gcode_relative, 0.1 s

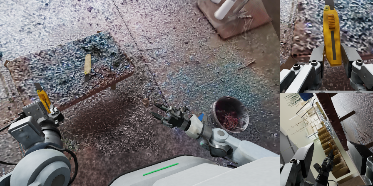R 284 -26 272, 66 75 -8, -38 24 -89, 53. L 374 363 313, 69 19 -70, 27 -96 1, 23. Camera 191 161 864, 28 -23 -93, -26 -95 16

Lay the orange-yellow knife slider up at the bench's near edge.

T1 G91 G1 X0.0 Y0.0 Z0.0 A0.0 B0.0 C0.0 S54.1
T2 G91 G1 X0.1 Y0.7 Z-7.5 A-0.1 B-0.1 C0.2 S0.0
